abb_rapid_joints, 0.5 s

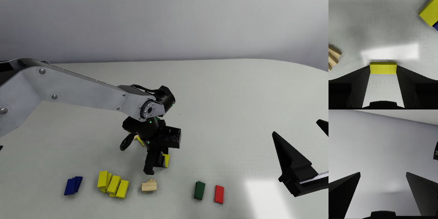R joints 14 5 2 0 2 -6, 236 -238 230, 98 21 -3, -21 97 -12, 88. L joints -36 122 76 -37 13 63, 294 19 15, -5 -26 -97, 98 -18 -1, 41. Camera 56 5 474, 70 3 -71, 1 -100 -3
T_ROB_R: MoveAbsJ [14.3,4.7,2.3,0.3,2.2,-6.3], vmax, fine, tool0;
T_ROB_R: g_MoveTo 87.8;
T_ROB_L: MoveAbsJ [-36.2,122.0,75.8,-37.2,12.8,62.8], vmax, fine, tool0;
T_ROB_L: g_MoveTo 40.9;

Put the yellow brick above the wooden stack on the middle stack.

T_ROB_L: MoveAbsJ [-30.0,104.4,58.5,-38.8,13.4,69.1], vmax, fine, tool0;
T_ROB_L: g_MoveTo 31.4;
